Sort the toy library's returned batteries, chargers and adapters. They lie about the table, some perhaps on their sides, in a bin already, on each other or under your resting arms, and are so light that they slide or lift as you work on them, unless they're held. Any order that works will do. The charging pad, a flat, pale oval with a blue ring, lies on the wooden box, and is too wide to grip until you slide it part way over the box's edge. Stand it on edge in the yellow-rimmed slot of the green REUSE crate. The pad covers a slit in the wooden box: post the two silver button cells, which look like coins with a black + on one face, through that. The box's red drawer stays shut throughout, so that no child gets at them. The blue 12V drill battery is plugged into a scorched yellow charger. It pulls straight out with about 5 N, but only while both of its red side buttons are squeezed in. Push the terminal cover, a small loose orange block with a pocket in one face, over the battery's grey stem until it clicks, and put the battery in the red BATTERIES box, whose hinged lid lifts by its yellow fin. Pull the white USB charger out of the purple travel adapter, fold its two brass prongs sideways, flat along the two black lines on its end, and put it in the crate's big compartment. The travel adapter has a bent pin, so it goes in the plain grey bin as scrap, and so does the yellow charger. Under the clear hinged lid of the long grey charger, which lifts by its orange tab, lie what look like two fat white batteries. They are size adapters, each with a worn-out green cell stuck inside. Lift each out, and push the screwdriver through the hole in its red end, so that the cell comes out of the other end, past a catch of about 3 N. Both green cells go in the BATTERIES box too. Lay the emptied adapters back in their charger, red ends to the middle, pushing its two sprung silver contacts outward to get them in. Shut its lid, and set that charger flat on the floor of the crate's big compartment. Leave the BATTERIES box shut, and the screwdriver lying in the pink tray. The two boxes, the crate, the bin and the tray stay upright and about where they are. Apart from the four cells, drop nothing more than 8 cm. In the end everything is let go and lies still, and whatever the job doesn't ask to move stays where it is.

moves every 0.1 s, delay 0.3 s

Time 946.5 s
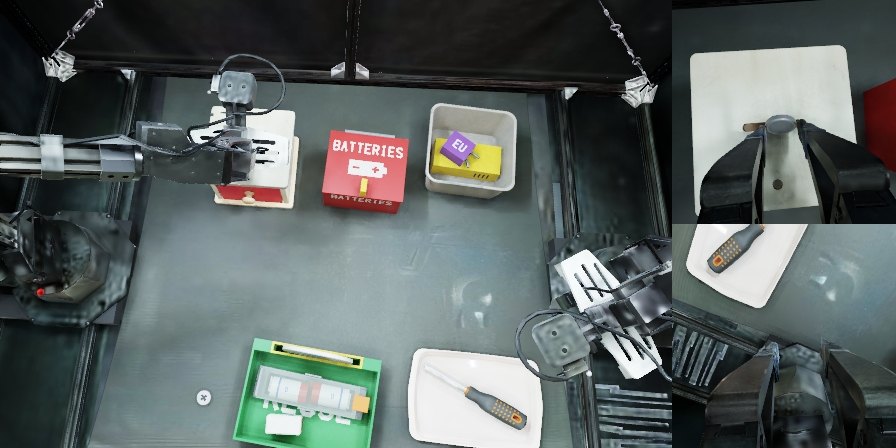C572 R579676277494600493459504591031 L464694354508583555599497490023

L497504505
L497505505
L497505505
L497505505
L497504505
L497504505
L497503504
L498503503
L498503503
L499502503
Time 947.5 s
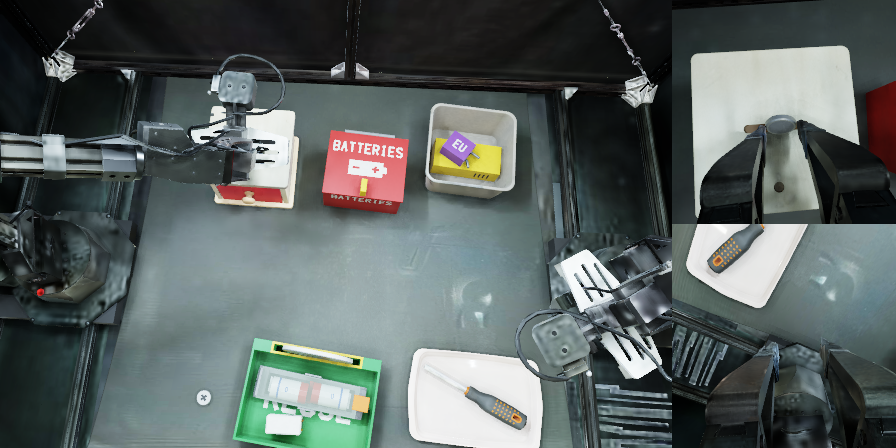C572 R579676277494600493459504591031 L464695355508583556599497490023

L499502503
L498502503
L498501503
L499501503
L499501502
L499501502
L499501502
L499501502
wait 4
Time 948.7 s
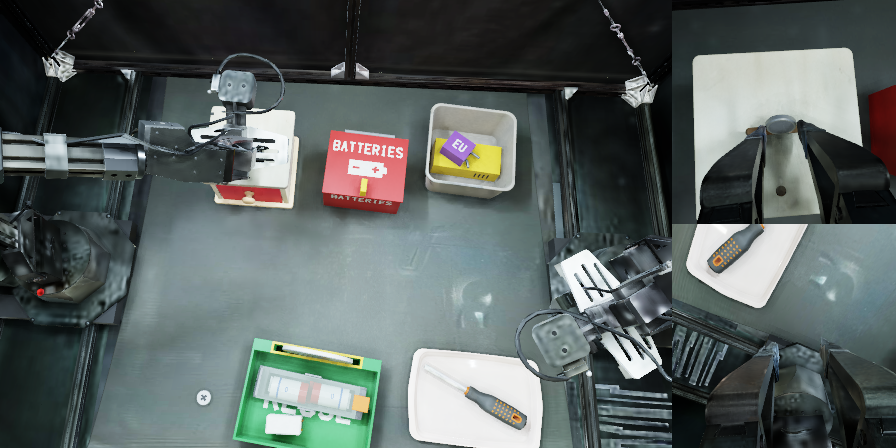C572 R579676277494600493459504591031 L463695356507583556600498491022

hold
L500501498
L499503496
L500504496
L500504497
L502504497
L502504498
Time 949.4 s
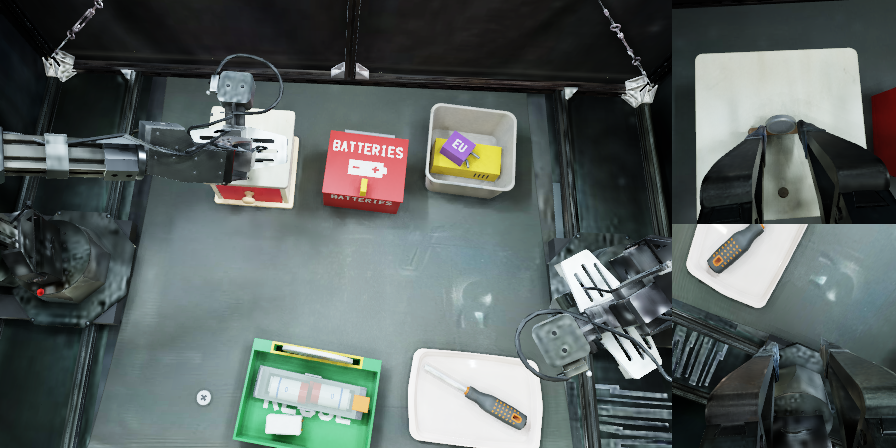C572 R579676277494600493459504591031 L463696356506583556600498492022

L502504498
L501504497
L501504497
L501504498
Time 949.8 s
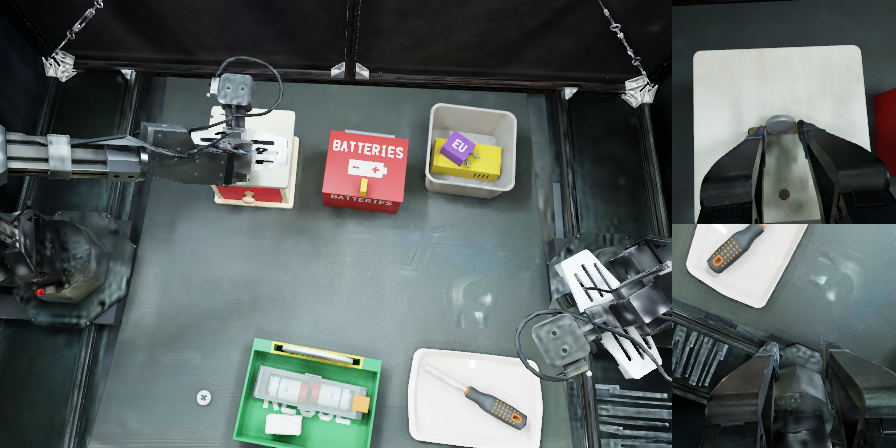C572 R579676277494600493459504591031 L463698356506583556600498492022

L501504498
L502504497
L502504497
L500500500500500500490
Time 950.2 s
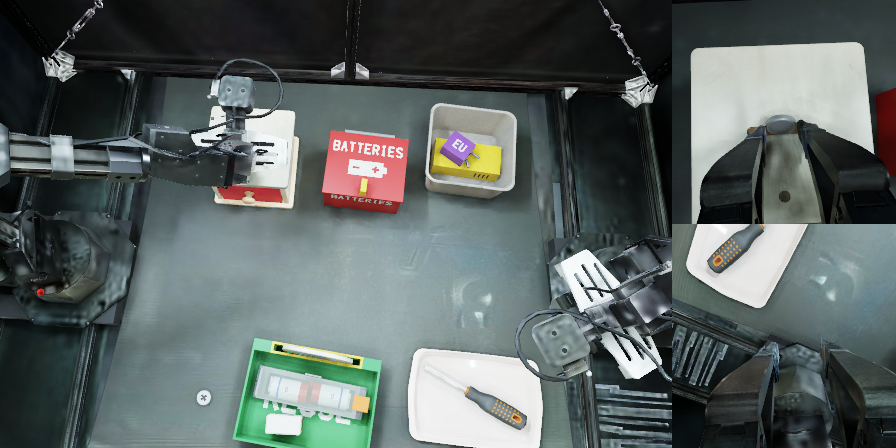C572 R579676277494600493459504591031 L463699356506583556600498492022

hold
L499500499
L500498498
L500498498
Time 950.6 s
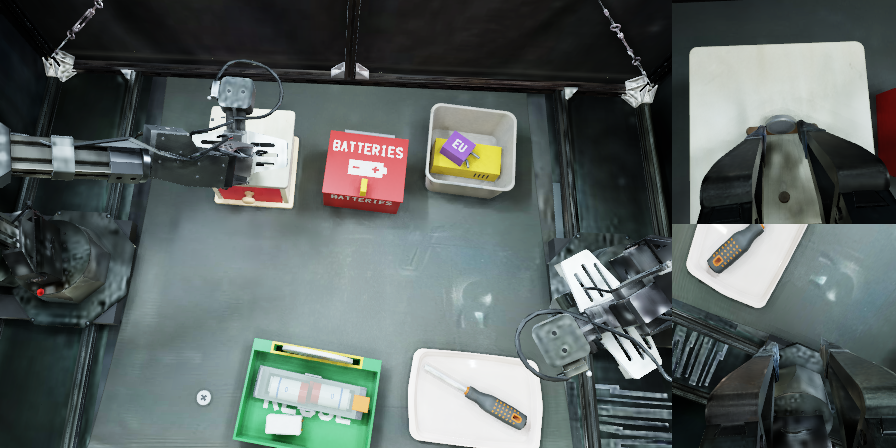C572 R579676277494600493459504591031 L463699356506582556600498492022

L500498498
L500498498504500500490
L500498497507500500490
L500498498511501500490
L501499497511502500490
L501500497512502501490
L501500497512502501490
L500500497512502501490
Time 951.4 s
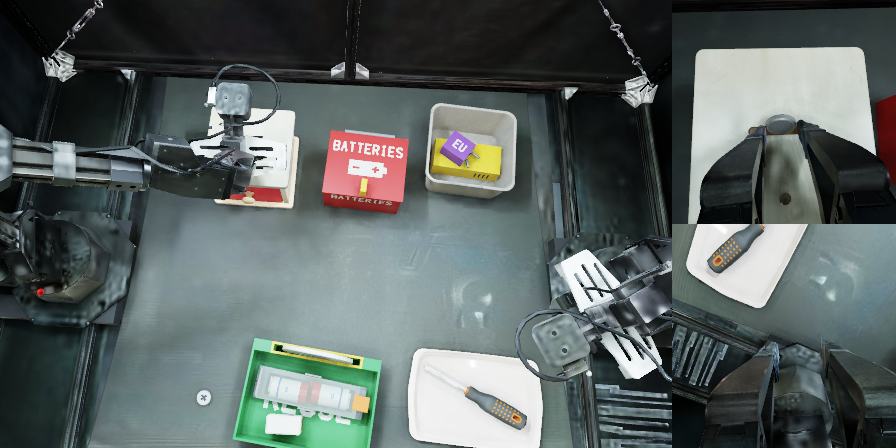C572 R579676277494600493459504591031 L462699355506577563600497494022

L500500497512502501490
L501500496508502501490
L500500497504501501490
L500501497
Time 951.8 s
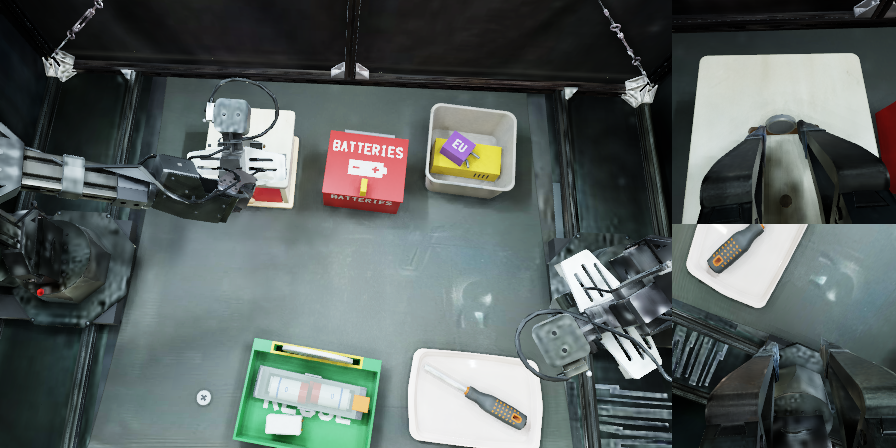C572 R579676277494600493459504591031 L462699355507567574600497493022

L501499497
L500500497
L500500496
L500500497
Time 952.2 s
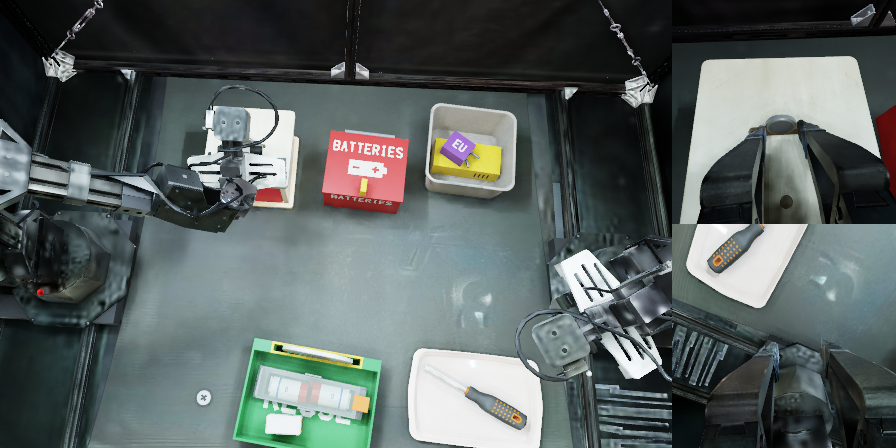C572 R579676277494600493459504591031 L462699355507563577600498492022

L501500497
L501500497
L501500497
L500500497
L500501497
L501500497
L500500497
L501500497
L501500497
L501500497
L501500498
L501500497
L501500497
L501500497
L501500497
L501500497
L501500498
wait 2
L500500499500501500519
L500500499500501501519
L500500499500500500513
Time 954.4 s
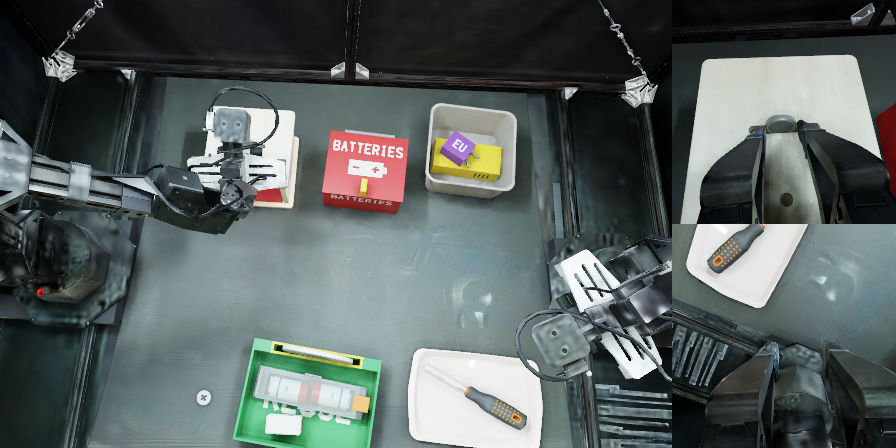C572 R579676277494600493459504591031 L462699354507563577600498492022

hold
hold
hold
hold
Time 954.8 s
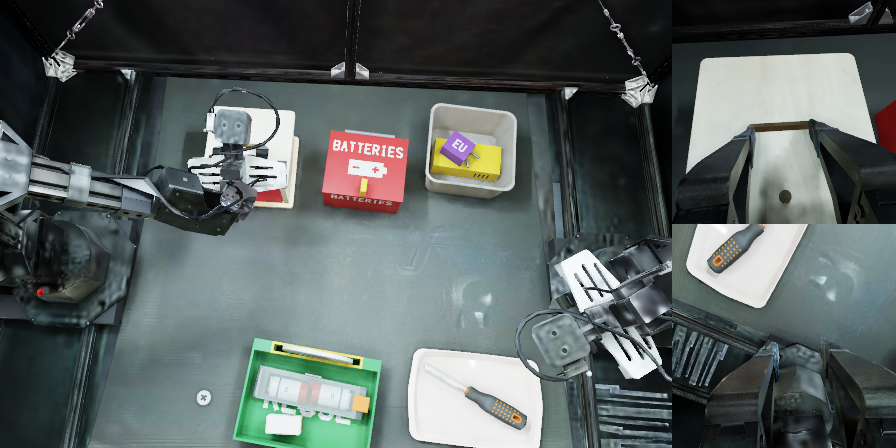C572 R579676277494600493459504591031 L462699354508563577600498491040

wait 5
L500487493498500500500
L499473487497501499500
L500470475492502496500
L501473466488503493500
L501481469489503493500
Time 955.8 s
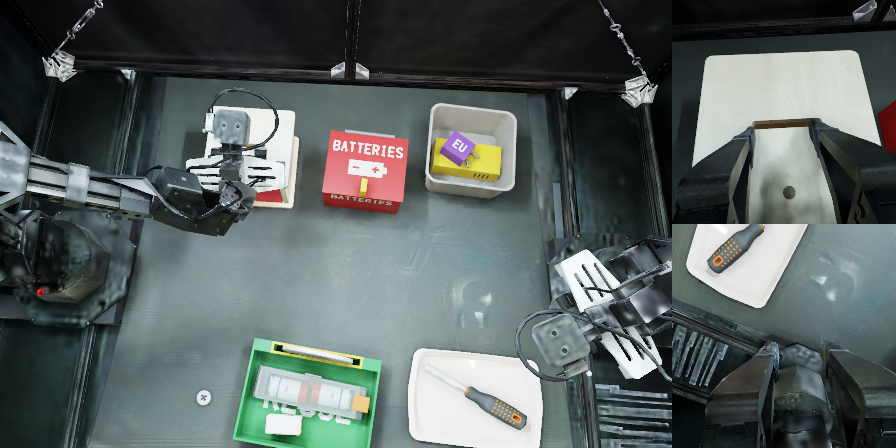C572 R579676277494600493459504591031 L461697352506565576600500492040

L500488467487504493500
L499492463484504492500
L500494471487504493500
L498497469487504494500
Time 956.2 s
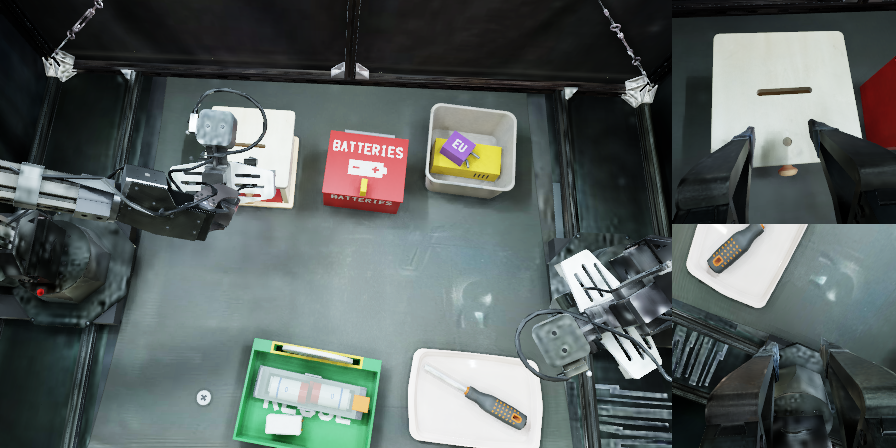C572 R579676277494600493459504591031 L460691342512574567599494490040

L496498465485505493500
L497499471488504495500
L498499469487504494500
L497500464484504495500
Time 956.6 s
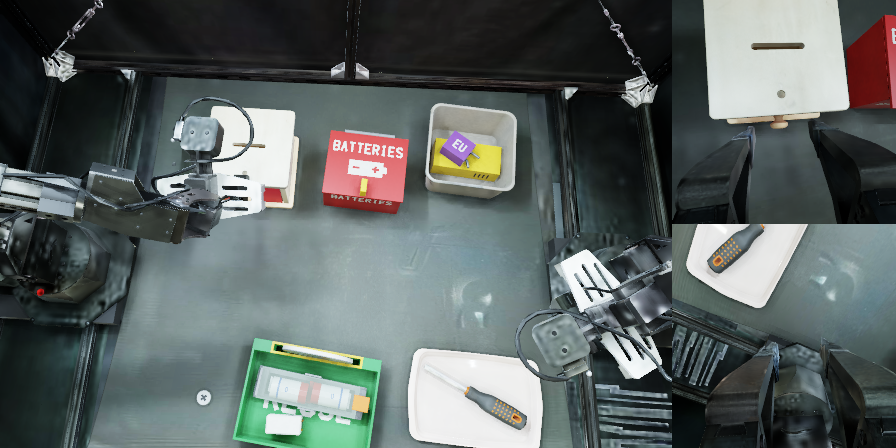C572 R579676277494600493459504591031 L458690332519583552598485489040

L498499469487504495500
L497501468487504496500
L497504464485504496500
L497504466486504497500
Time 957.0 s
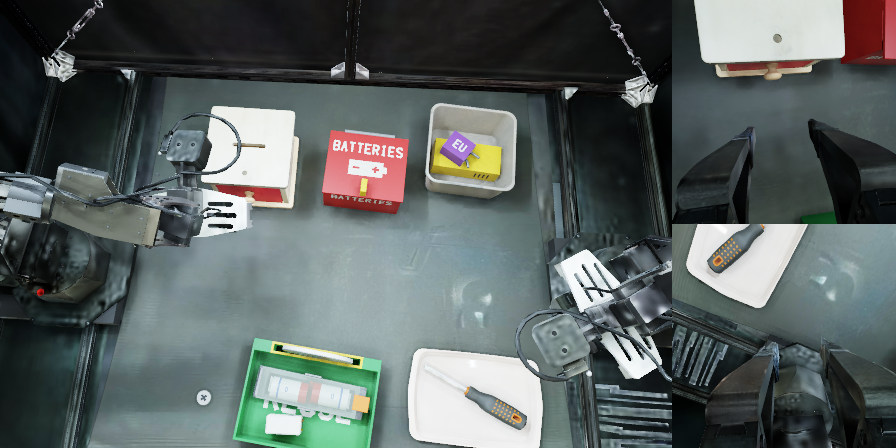C572 R579676277494600493459504591031 L457690322525589538597478488040

L497505464486504497500
L496507461486503498500
L496508461486503499500
L496510461486503501500
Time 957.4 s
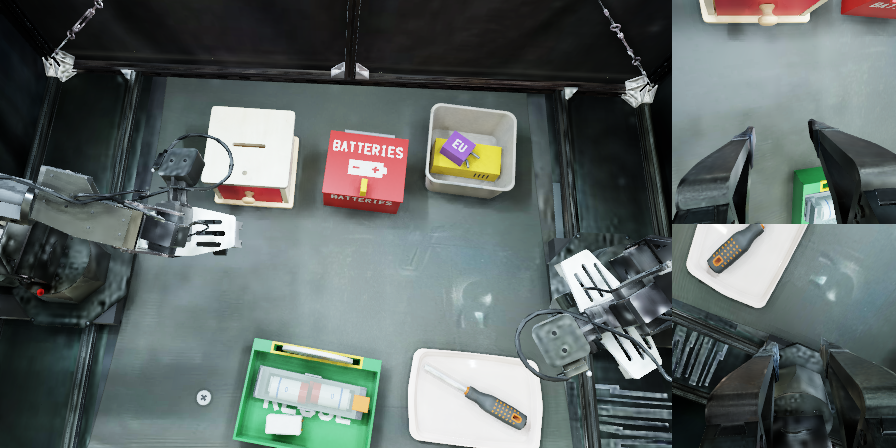C572 R579676277494600493459504591031 L454692310530593519595472490040

L496512460485502502500
L496514459486503502500
L498511473491502502500
L497512473491502503500
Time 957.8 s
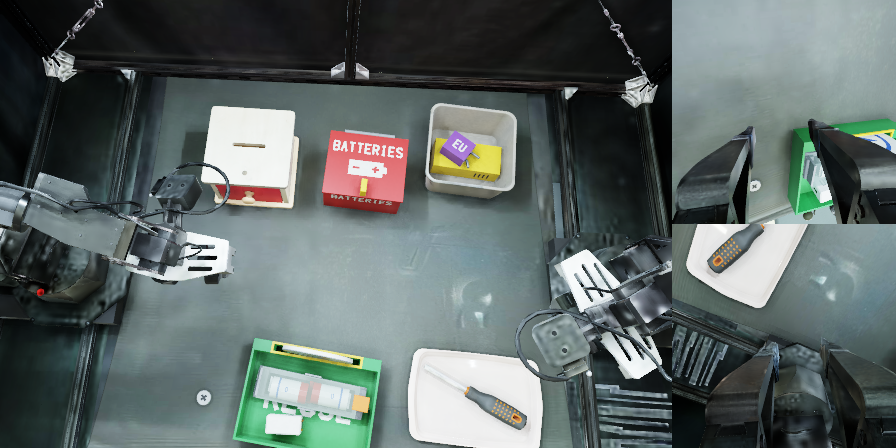C572 R579676277494600493459504591031 L453694299530595504595471492040

L496516469490501505500
L495519463488502506500
L496514473492502505500
L496514473492502505500
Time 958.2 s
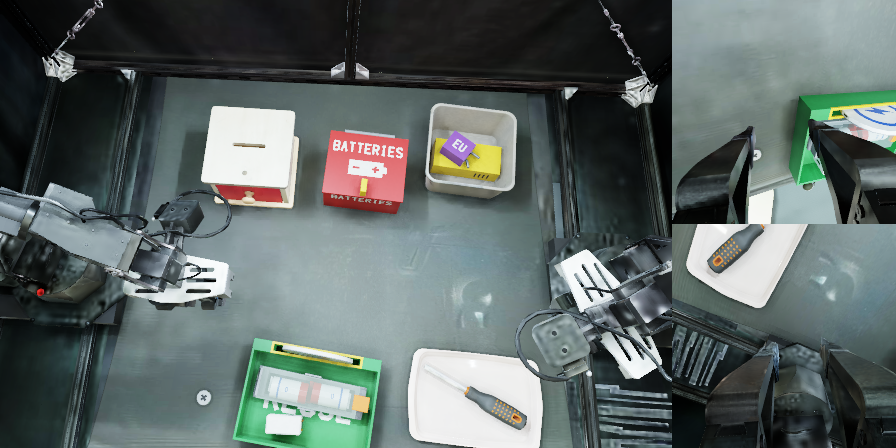C572 R579676277494600493459504591031 L451698288527596490596473495040

L496517469490501506500
L495520463489501507500
L497514474492501505500
L497515473492501505500
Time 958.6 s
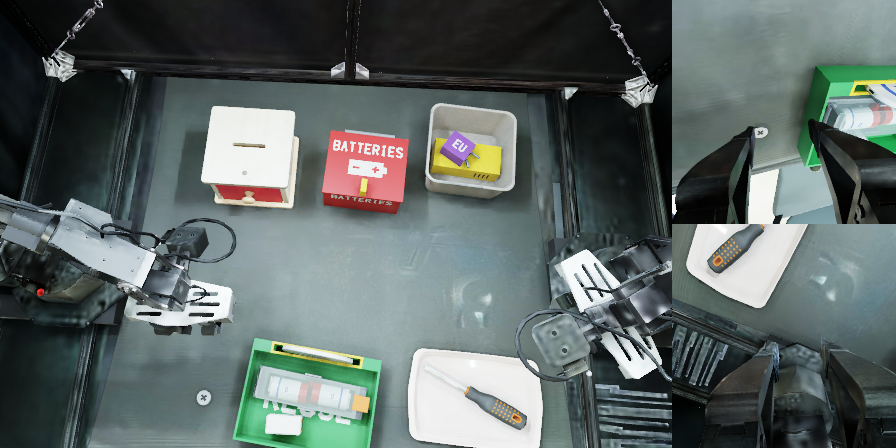C572 R579676277494600493459504591031 L449703278520596479598479496040

L497516471491501505500
L496516470491501505500
L497513474492500505500
L498508483495500503500
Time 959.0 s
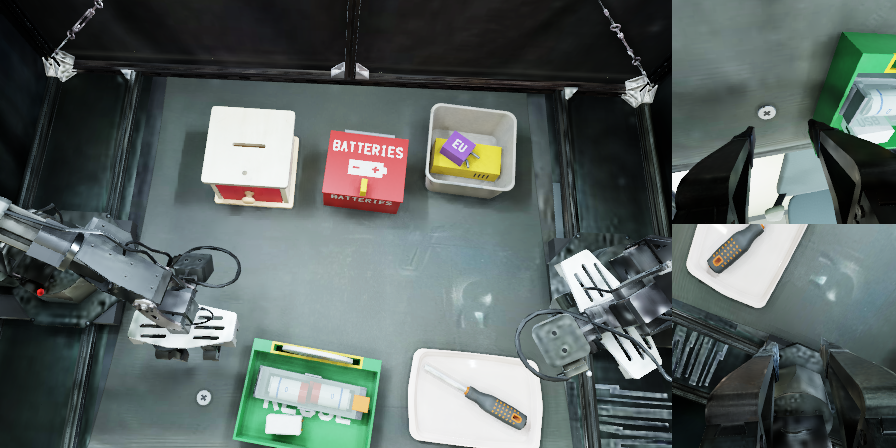C572 R579676277494600493459504591031 L447710266511594467599487497040

L500509487496500502500
L500509488496500501500
L500510489496500501500
L500508491
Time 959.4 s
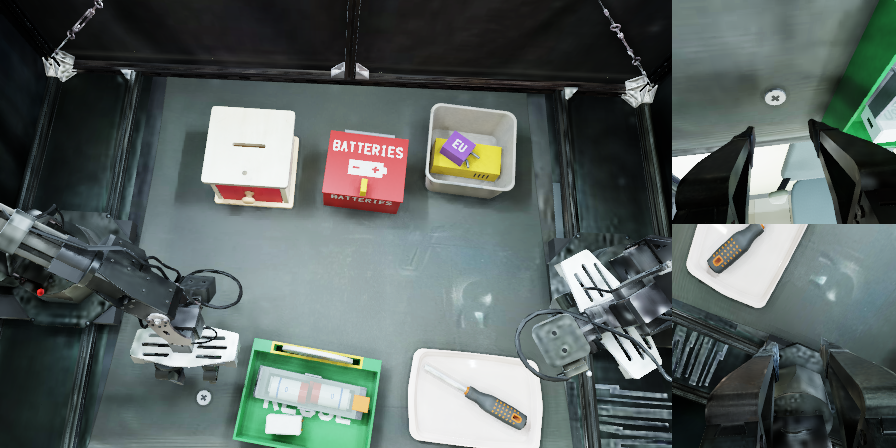C572 R579676277494600493459504591031 L446715259505592460600493497040

L499508493498500501500
L499508493498500501500
L498508494498500502500
L499508494
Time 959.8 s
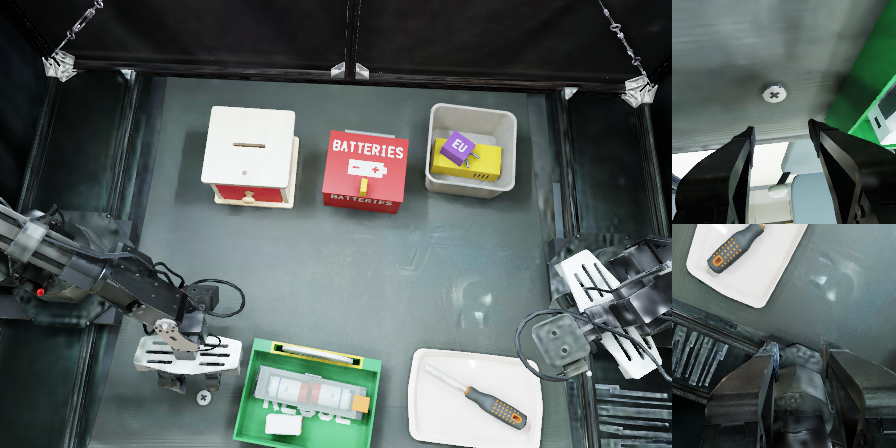C572 R579676277494600493459504591031 L446717255504590456600494497040

L499506495
L500503497
hold
hold
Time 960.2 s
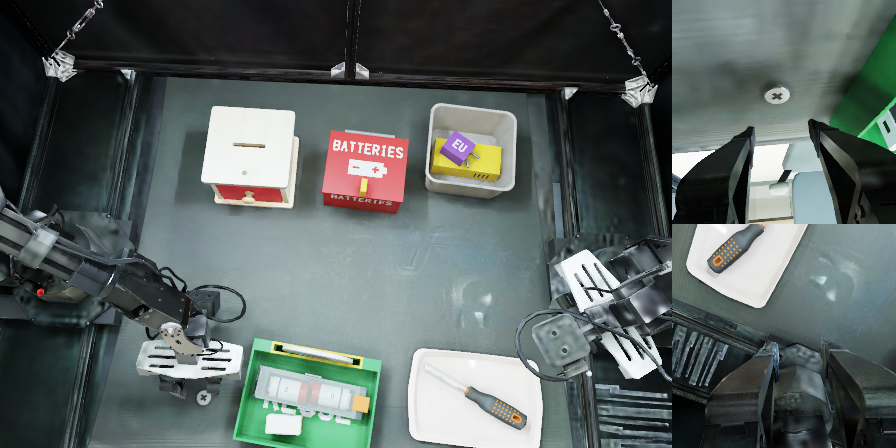C572 R579676277494600493459504591031 L446720253502589455600496497040

hold
hold
hold
hold
hold
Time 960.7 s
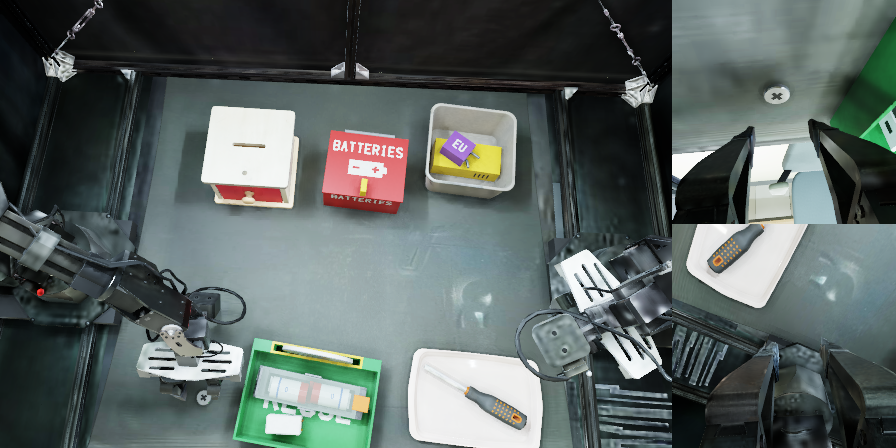C572 R579676277494600493459504591031 L446720253502589455600496497040

hold
L500507499
L499514499499500501500
L500512499
L501511500
L501510500
L501510500
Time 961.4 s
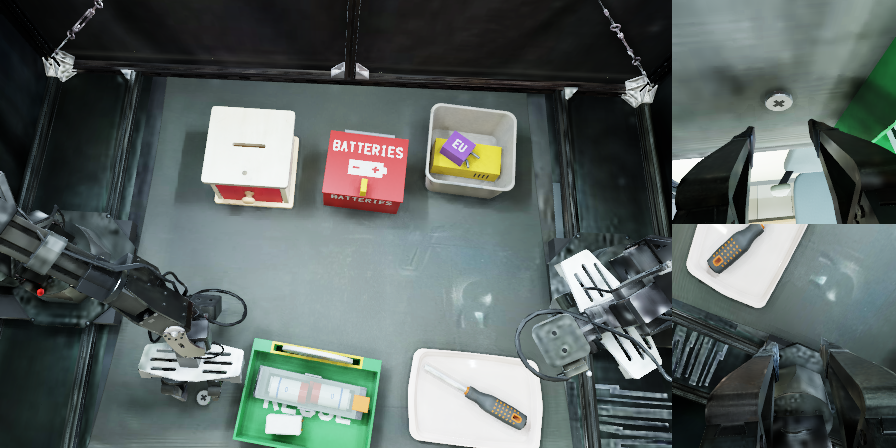C572 R579676277494600493459504591031 L445723252502589454600496496040

L501506500
L500505500
L501506501
L501508501
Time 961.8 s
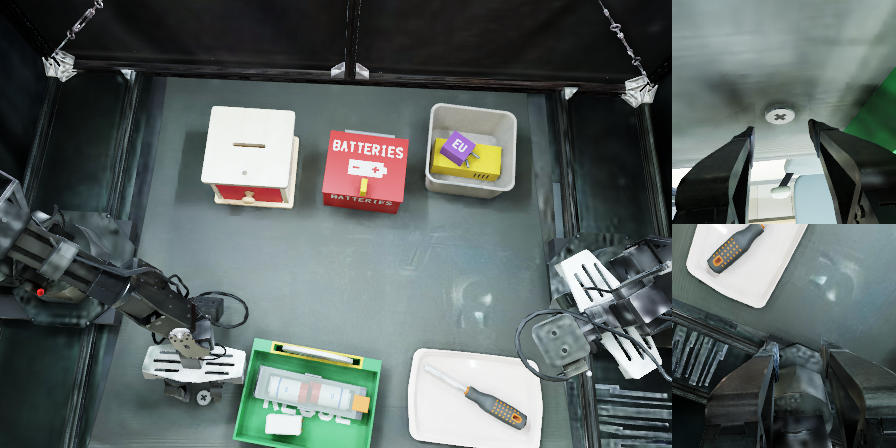C572 R579676277494600493459504591031 L445727252501589454600496496040

L500508501
L501505501
L501503501
L500502502
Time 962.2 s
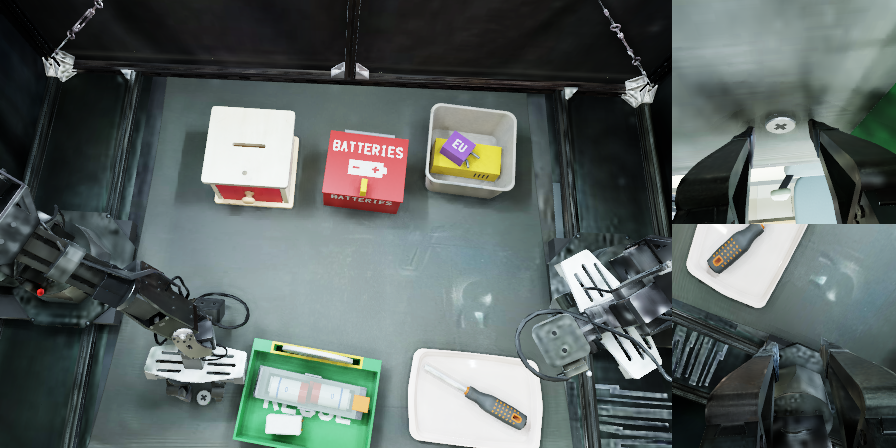C572 R579676277494600493459504591031 L445729252501589454600496496040

L499503503
L500503503
L500503502
L500502502
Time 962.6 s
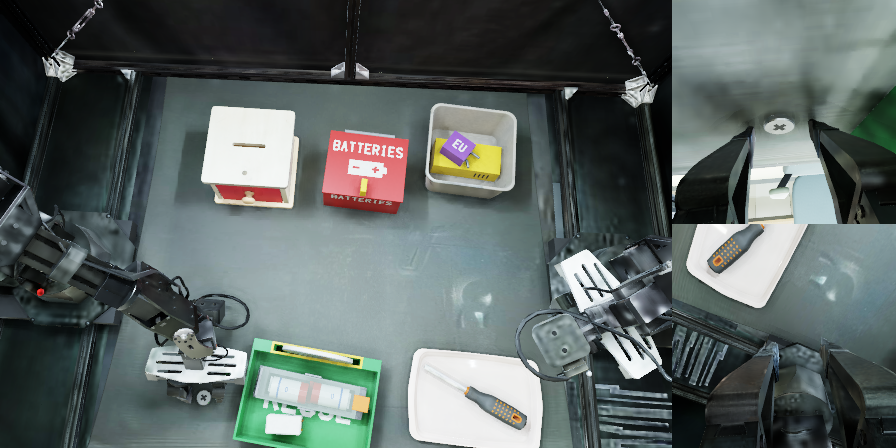C572 R579676277494600493459504591031 L446729252502588453600496497040

L500503502
L500503503
L500503503501500500474
L500502502501500500474
L501503503501500500485
L499501504501500500493
L500500503501500500493
L500501503501500500493
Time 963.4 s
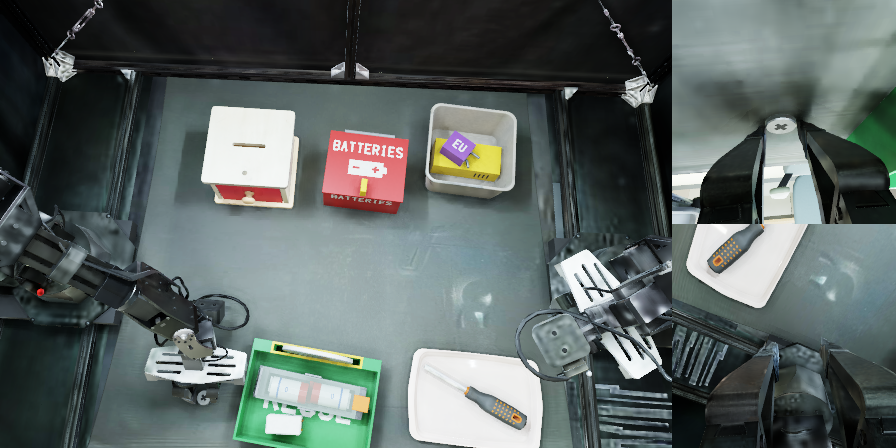C572 R579676277494600493459504591031 L445729251501588453600497497022

L500501503
L500501503
L500501503
L500501503
L501501503
L500501503
L500501503
L500501503
L500489503
L500478503
L503466511503500499490
L507460519505500498490
L511467529508500497490
L513476538510500497490
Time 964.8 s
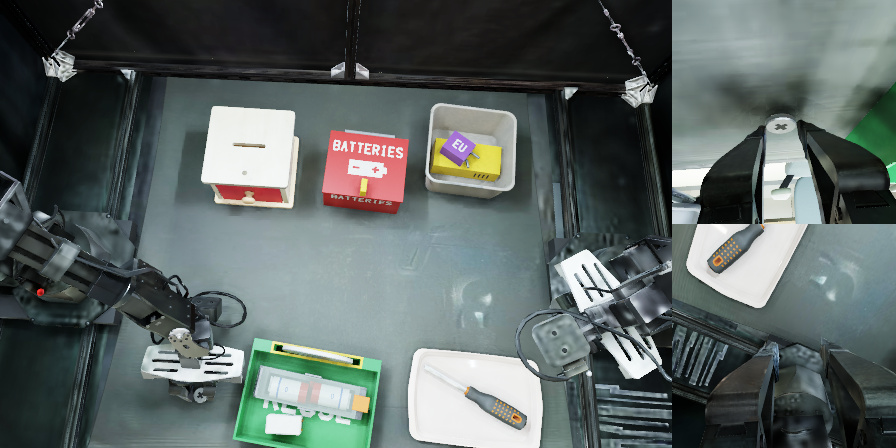C572 R579676277494600493459504591031 L444726253500589455600498496022

L513481542511500497490
L512486530507499498490
L512487530508499498490
L512486535509499498490
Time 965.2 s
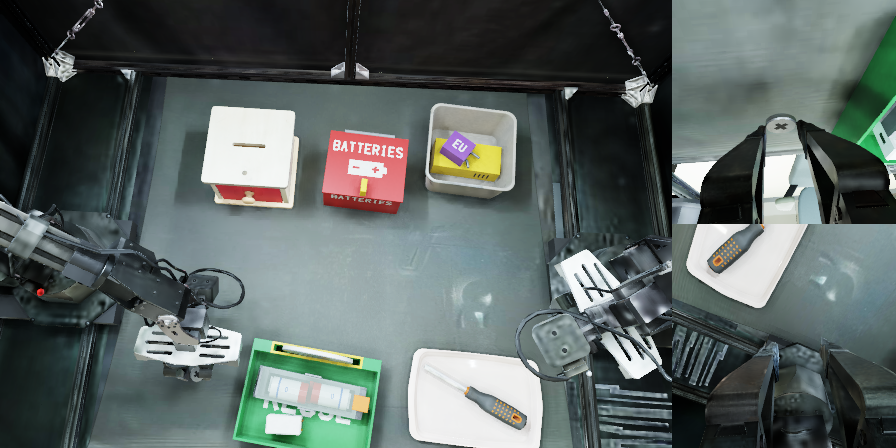C572 R579676277494600493459504591031 L445717262500593464600498494022

L513483541511499497490
L512487530508498497490
L511487530508498497490
L511486535509499497490
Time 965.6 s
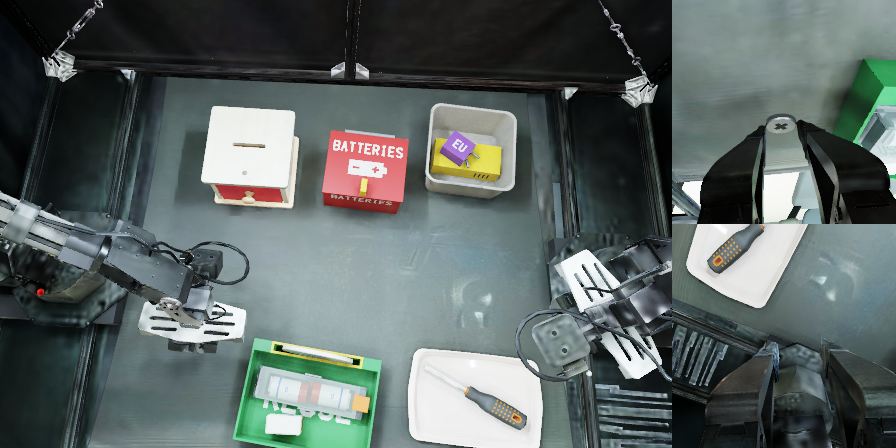C572 R579676277494600493459504591031 L447714273500597475600498493022

L513483543511498497490
L511487531508498497490
L511487530508498497490
L511486535510498497490
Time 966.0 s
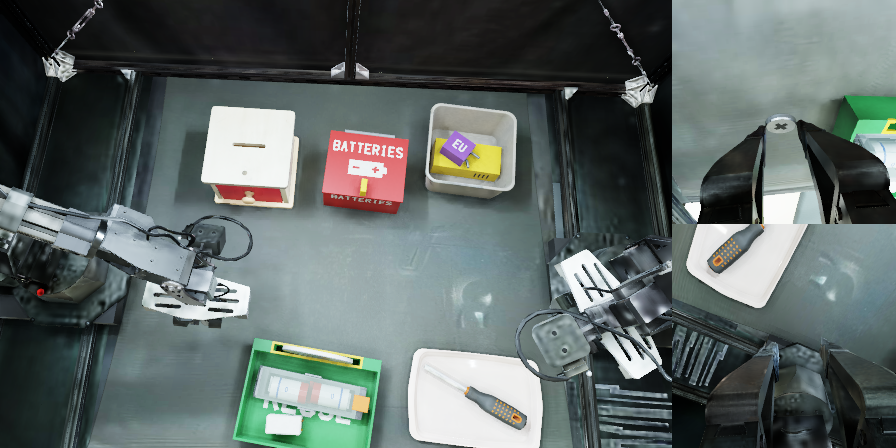C572 R579676277494600493459504591031 L449711284501599485600498492022

L513483543512498497490
L510486532508498498490
L510486533509498498490
L511485537510499497490
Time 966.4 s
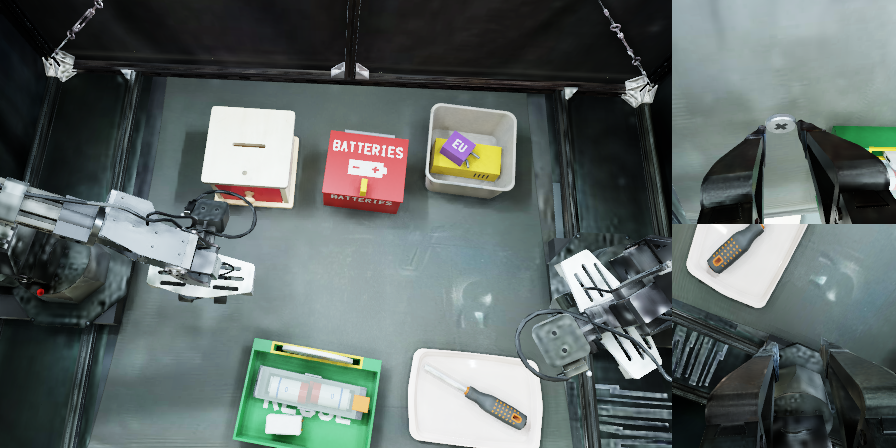C572 R579676277494600493459504591031 L451708293502600494600498491022

L512483544512499497490
L509486533509499497490
L509485533509499497490
L510484538511500497490
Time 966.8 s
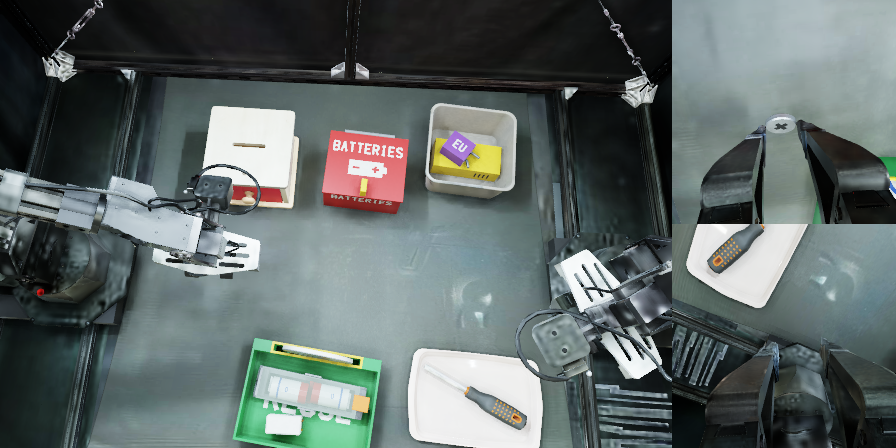C572 R579676277494600493459504591031 L453704305502600507600499492022

L511482545512499497490
L509486534509499497490
L509486534509499497490
L509485538511500498490
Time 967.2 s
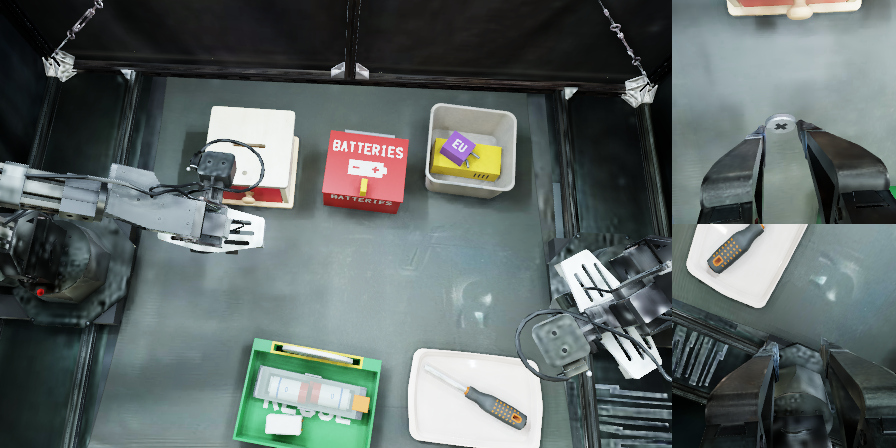C572 R579676277494600493459504591031 L455702314503599516600498491022

L510483546513499498490
L508487535510499498490
L507487535510500498490
L508486539511500498490
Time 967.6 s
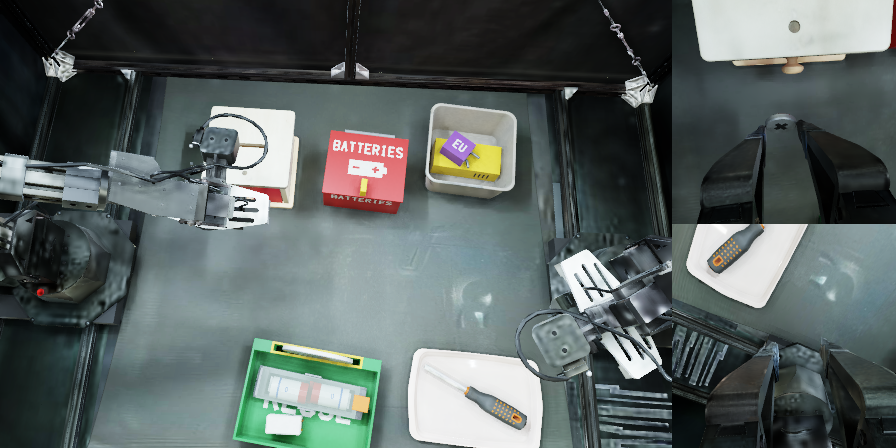C572 R579676277494600493459504591031 L457698324505596527600498491022

L510484546513500498490
L508487535509499499490
L508488532509500499490
L508488532509500498490
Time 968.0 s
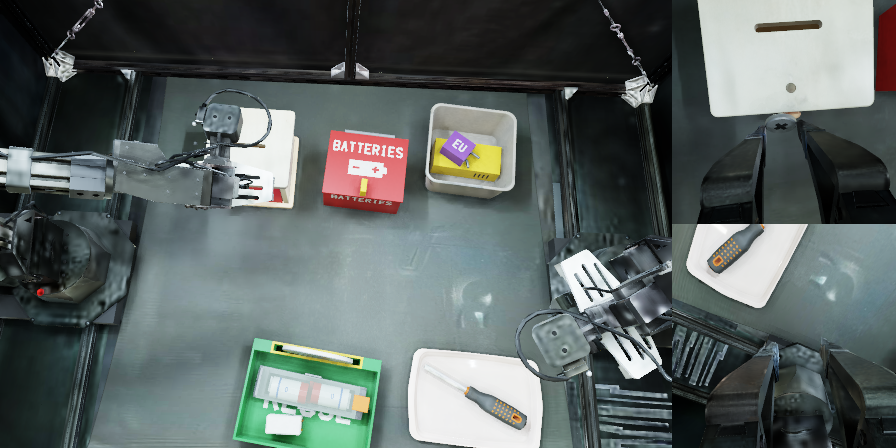C572 R579676277494600493459504591031 L459695337506592539600498490022

L507488533509500498490
L506488531509499498490
L506489526508499498490
L506495519506499498490
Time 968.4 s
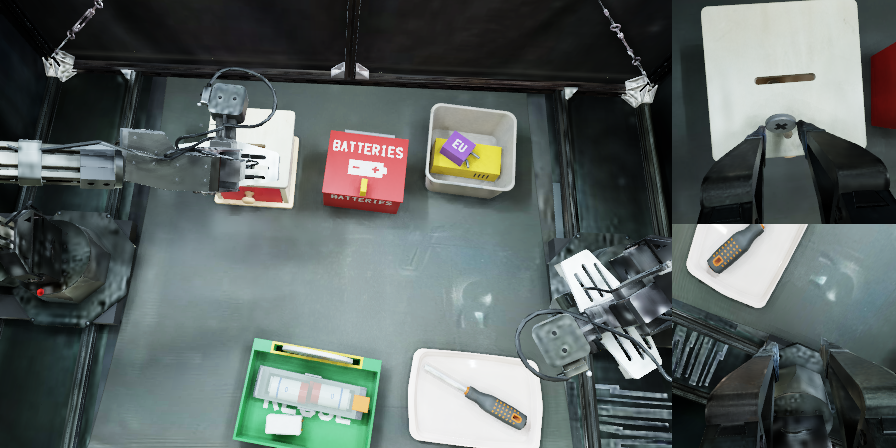C572 R579676277494600493459504591031 L461693346506588548599499490022

L504499515504499498490
L504501512503499498490
L502503510502499498490
L501504510502498498490
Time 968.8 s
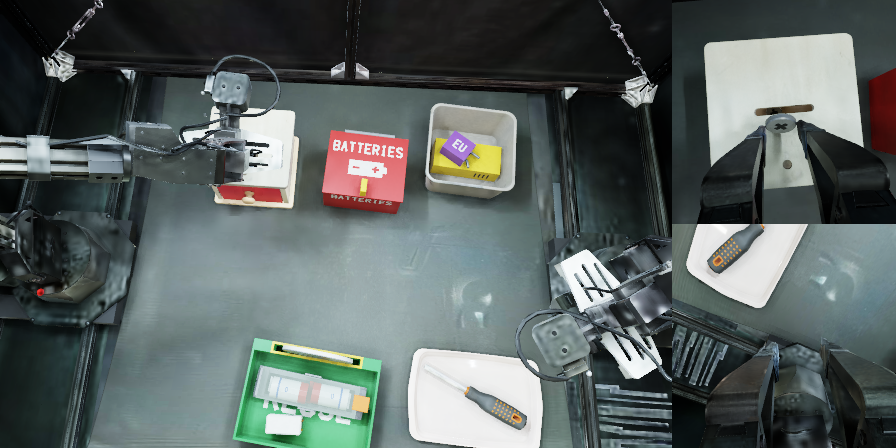C572 R579676277494600493459504591031 L462692351506585553599499489022

L499504510503498499490
L499502510503499499490
L499500508
L499498507
